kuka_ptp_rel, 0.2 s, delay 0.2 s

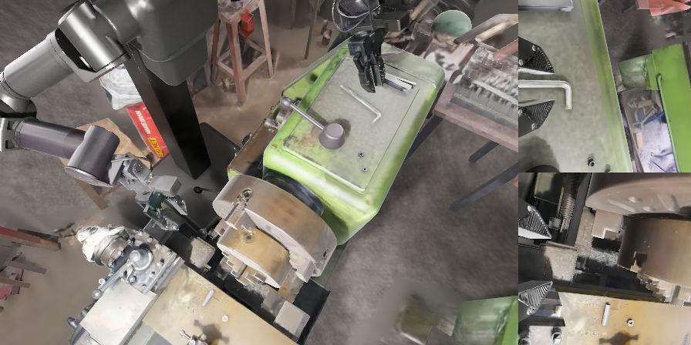R joints 46 -50 -29 -143 -55 66 -11, 280 -363 -112, 46 2 -89, 32 -94 15, 50. L joints -69 74 -57 -114 129 52 55, 504 289 100, 57 -7 -82, -12 -99 0, 31. Camera 661 -423 833, -28 33 -90, 76 65 0

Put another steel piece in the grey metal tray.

R: PTP_REL {A1 -5.05, A2 -2.92, A3 2.42, A4 3.82, A5 -0.66, A6 -0.69, A7 0.86}
R: GRIP(49.4)
L: GRIP(32.1)
